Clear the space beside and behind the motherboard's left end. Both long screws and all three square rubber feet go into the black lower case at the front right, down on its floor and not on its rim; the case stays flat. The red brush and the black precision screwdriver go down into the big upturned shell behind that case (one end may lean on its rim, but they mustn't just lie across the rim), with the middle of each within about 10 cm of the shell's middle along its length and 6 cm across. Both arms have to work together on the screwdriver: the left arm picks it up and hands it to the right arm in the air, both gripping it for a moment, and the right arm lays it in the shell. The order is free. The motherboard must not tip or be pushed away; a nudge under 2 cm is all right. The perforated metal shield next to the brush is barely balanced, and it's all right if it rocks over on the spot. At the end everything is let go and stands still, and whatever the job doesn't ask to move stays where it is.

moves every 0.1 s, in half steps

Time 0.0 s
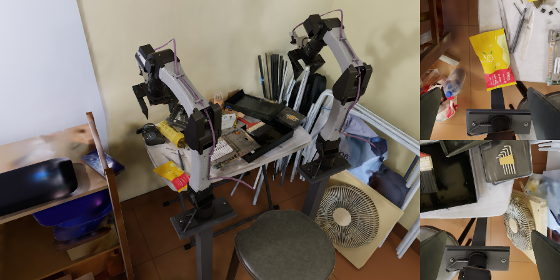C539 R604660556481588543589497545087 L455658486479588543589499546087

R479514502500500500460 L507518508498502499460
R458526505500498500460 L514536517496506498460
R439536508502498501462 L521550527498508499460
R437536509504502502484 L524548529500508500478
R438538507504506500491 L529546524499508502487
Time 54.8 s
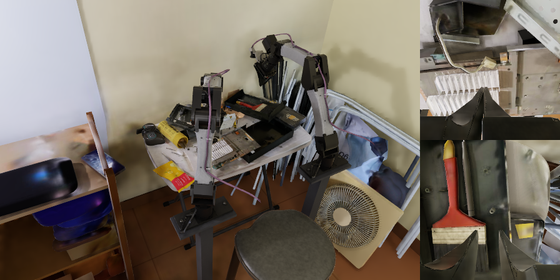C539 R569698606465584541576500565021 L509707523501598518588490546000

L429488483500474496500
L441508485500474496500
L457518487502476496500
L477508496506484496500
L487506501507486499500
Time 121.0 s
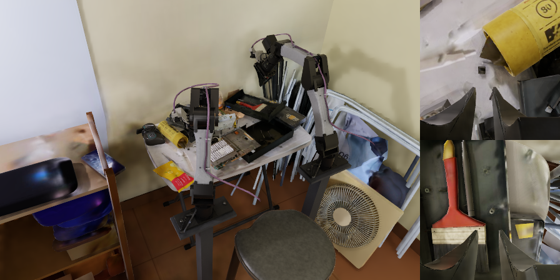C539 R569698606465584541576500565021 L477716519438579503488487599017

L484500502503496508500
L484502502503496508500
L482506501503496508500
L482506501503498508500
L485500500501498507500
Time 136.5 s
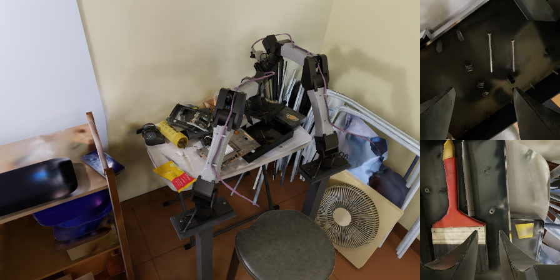C539 R569698606465584541576500565021 L562712544521589539596474508059

L519440491523556517500
L521438492525556518500
L520438489525556518500
L522432490525556518500
L522426490526556516500
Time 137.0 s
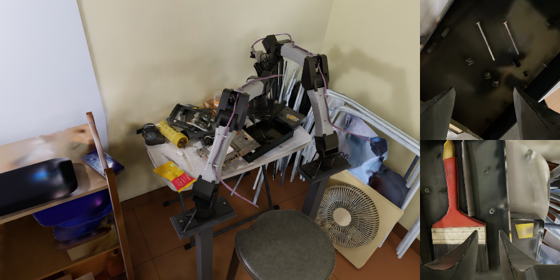C539 R569698606465584541576500565021 L565710540522590539596487475059

L521424492527556514500
L517426492525552513500
L517424492524546511500
L513422499521534503500
L513426501519522497500
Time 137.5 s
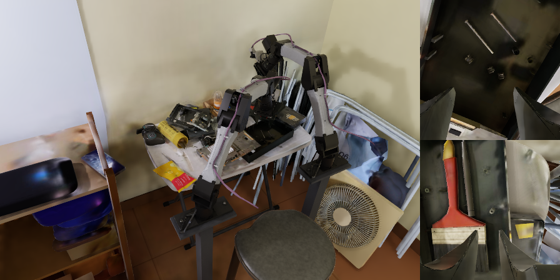C539 R569698606465584541576500565021 L567709537522590538587499451059

L509428504516514494500
L510430502515510491500
L512430503513508490500
L512430503513506490500
L512432503513506490500
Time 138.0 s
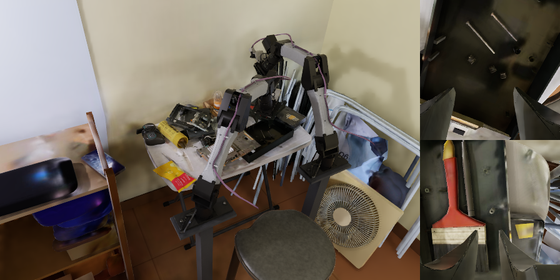C539 R569698606465584541576500565021 L567708538523590538586500449059

L512434503513506490500
L511434500513506490500
L511434500513506490500
L511434500511506490500
L511436500511506490500
L513436501511506490500
L513436501510506492500
L513436501511506490500
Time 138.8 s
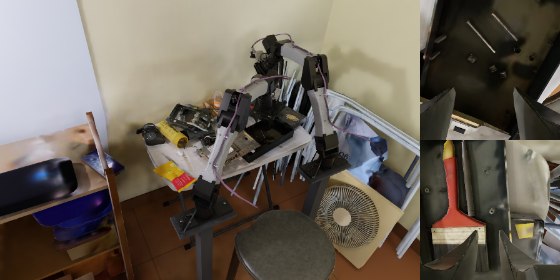C539 R569698606465584541576500565021 L567707538522590538586500449059

L512438503513506490500
L513442501511506490500
L513442501510506492500
L513442501511506490500
L512442503511506490500
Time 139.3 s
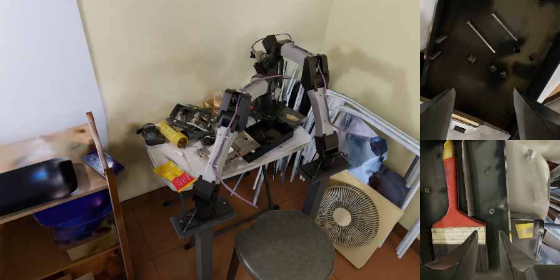C539 R569698606465584541576500565021 L567707538522590538586500449059

L513442501511506490500
L513442501511506490500
L513442501510506492500
L513442501511506490500
L512442503511506490500
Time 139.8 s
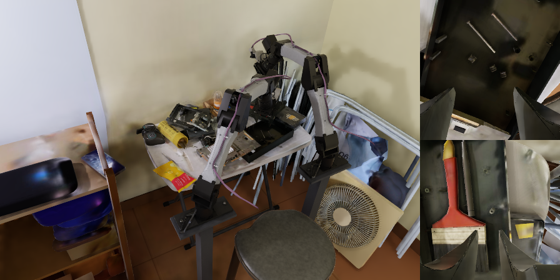C539 R569698606465584541576500565021 L567707538522590538586500449059

L513442501510506492500
L513442501511506490500
L512442503511506490500
L513442501511506490500
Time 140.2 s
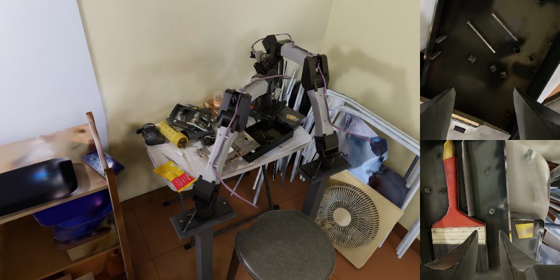C539 R569698606465584541576500565021 L567707538522590538586500449059

L513442501511506490500
L513442501510506492500
L513442501511506490500
L512440503511506490500
L513442501511506490500
L512442503511506490500
done
